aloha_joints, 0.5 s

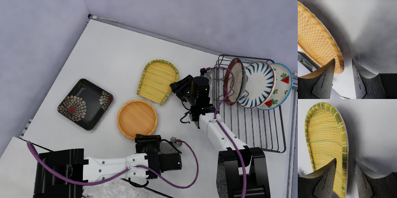R joints 25 128 81 13 -9 52, 497 -10 38, 67 48 -56, -7 -71 -70, 31. L joints -67 115 71 -46 -36 -1, 221 62 21, 53 24 -81, -73 -35 -59, 31. Camera 155 -5 774, 31 11 -94, 33 -94 0
[-1.161, 2.001, 1.237, -0.809, -0.632, -0.011, 0.34, 0.445, 2.236, 1.405, 0.223, -0.159, 0.909, 0.34]

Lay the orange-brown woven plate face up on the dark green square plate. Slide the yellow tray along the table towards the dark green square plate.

[-1.157, 1.984, 1.252, -0.846, -0.628, -0.014, 0.00, 0.454, 2.318, 1.491, 0.213, -0.150, 0.906, 0.24]
